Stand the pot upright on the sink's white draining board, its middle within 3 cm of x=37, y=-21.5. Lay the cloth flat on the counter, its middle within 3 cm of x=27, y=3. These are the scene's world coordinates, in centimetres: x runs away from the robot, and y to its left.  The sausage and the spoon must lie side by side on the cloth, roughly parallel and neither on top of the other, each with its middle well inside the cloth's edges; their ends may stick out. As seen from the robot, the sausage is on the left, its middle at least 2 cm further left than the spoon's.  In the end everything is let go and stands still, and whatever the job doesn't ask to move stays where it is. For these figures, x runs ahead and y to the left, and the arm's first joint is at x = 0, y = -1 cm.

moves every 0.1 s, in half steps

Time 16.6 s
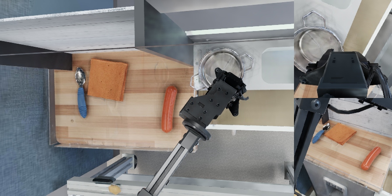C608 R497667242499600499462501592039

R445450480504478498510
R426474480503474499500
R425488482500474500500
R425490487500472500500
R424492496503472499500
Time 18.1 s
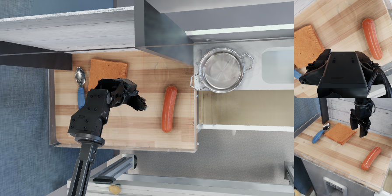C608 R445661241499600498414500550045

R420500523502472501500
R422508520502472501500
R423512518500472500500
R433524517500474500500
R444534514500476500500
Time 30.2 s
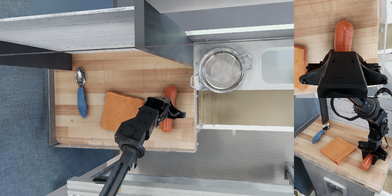C608 R463680231499600497401500513025

R502498508503500499476
R502498508503500499476
R502498508504500500476
R502482508
R503468511
R502450513
R502438513
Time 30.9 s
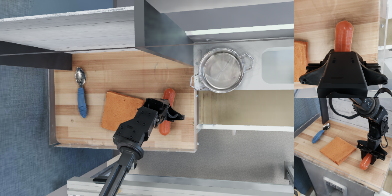C608 R462677229498600494401499513025

R504442516508500498490
R504452516508500498490
R504476514506500497490
R505494512508500498490
R503496511507500500490
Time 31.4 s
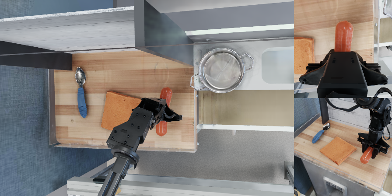C608 R462671230498600495401498513025

R504494509
R504492509
R504494509
R503492511
R503492511
R504492509
R504494509
R504494509
R503492511
R503492511
R504494509
R504494509
R506492510
R503492511
R503494506
R503494506
R502494508
R503494506
R501496505
R503496506
R501494505
R503494506
R503496506
R503494506
R485492503
R465488501
R444486500504502498490
R426488501504502498490
R437492501
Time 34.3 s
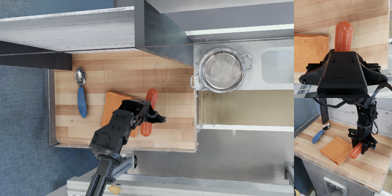C608 R452670229498600496402499518025

R437494501
R431494500503500499490
R428494500503500499490
R426500501
R427508502505498499490
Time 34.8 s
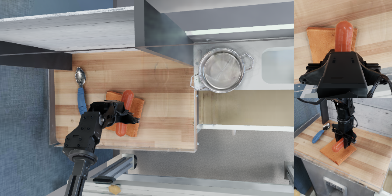C608 R436670229498600497402499522025

R431510504
R456508500
R471516502501498498490
R477524503
R479528500
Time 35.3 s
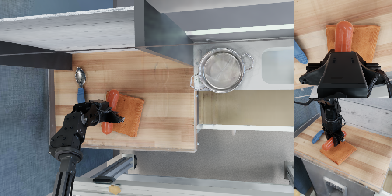C608 R427674229499600499402499522025

R483522497
R488514500
R496512502
R500514504
R501516503
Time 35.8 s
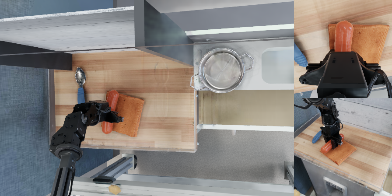C608 R425677228499600498402500522025

R501512503
R501502503500500500516
R501492505502500501516
R501492505502500501513
R499494506
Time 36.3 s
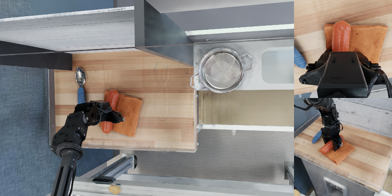C608 R426678228499600498402500522039

R498496508
R500496507
R499496506
R499496506
R499496506
R499496506
R500496507
R499496506
R499498506
R500498504
R499496506
R499496506
R499496506
R499496506
R499496506
R499496506
R499496506
R500498504
R500496504
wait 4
R501480503
R501460503
R482442508502494501500
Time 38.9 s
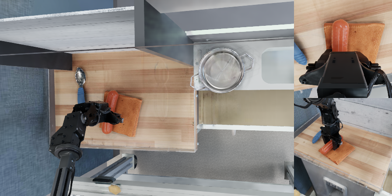C608 R425675228499600496402500522039

R465430517504486500500
R445456524504480500500
R428486528504474500500
R430502525503476499500
R439512518498478499500
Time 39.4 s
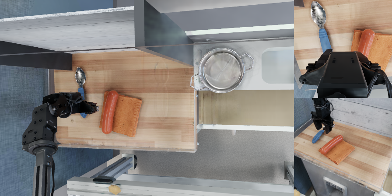C608 R413667234498600500400498507039

R451512513498480499500
R459512511499484497500
R465510508499486497500
R473506507498488499500
R483510506498492499500
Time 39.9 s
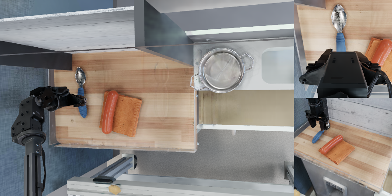C608 R405669237498600499400498496039

R486514504501494498500
R487516502501492498500
R487514502500492500500
R492510502500494500500
R499506502
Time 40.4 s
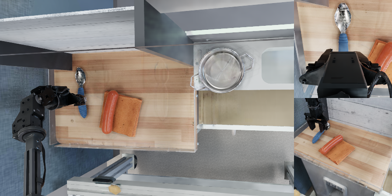C608 R403672236500600497400499492039

R503500502
hold
hold
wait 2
R497512501
R498528499
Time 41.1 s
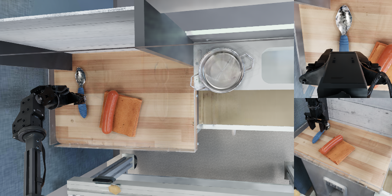C608 R403672237499600499400499491039

R501540498
R502548497
R501542494
R501532494
R501516494498500499460
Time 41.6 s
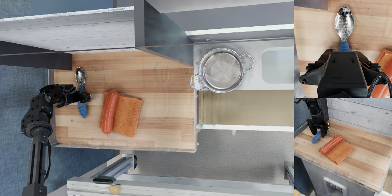C608 R403680238499600500400499491032

R502508497498500499460
R501504498498500499475
R501504498498500499479
R499504497498500499479
R499504497498500499479
R501486498
R500468500
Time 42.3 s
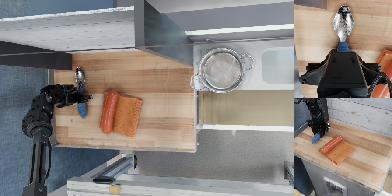C608 R403680237500600499400499491022

R500448500
R500436500
R499438506
R499450506
R499480502
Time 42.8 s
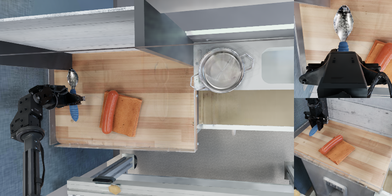C608 R403670237500600497400500491022

R501498503
hold
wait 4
R517494494500504500490
R535488488500508500490
R553486480502512501490
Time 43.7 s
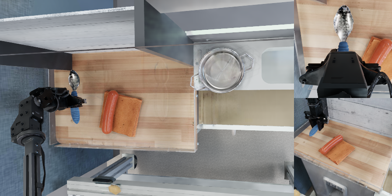C608 R407668235500600497400500493022

R567490476502516501490
R559492481502516501490
R559494481502516501490
R565496475500516500490
R566498473500518500490
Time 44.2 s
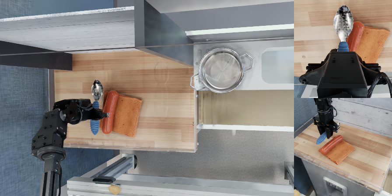C608 R422668229500600496400500506022

R567504476502518501490
R568512474502518501490
R565514475502518501490
R541526485499514502490
R519532495501510503490
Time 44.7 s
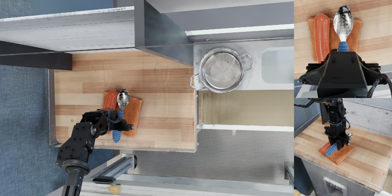C608 R435671224500600499401500517022

R509534496
R506532494
R503526495497504501490
R500522496
R498520496
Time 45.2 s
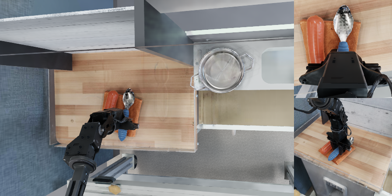C608 R436676224501600500401500517022

R498520496
R498516496
R497506498497504501514
R496498500497504501513
R496498500499502502510
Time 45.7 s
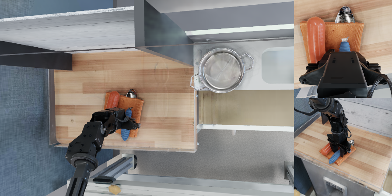C608 R436678224501600500402501518032

hold
hold
hold
hold
hold
hold
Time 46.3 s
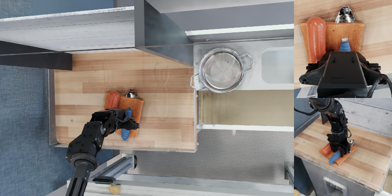C608 R436678224500600500402500518033

hold
hold
hold
hold
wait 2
R499476502
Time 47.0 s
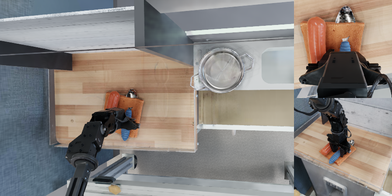C608 R436678224500600499402500518033

R498452503
R494422499500500500523
R488396497504500500523
R472394481507498500513
R456404468507498500500
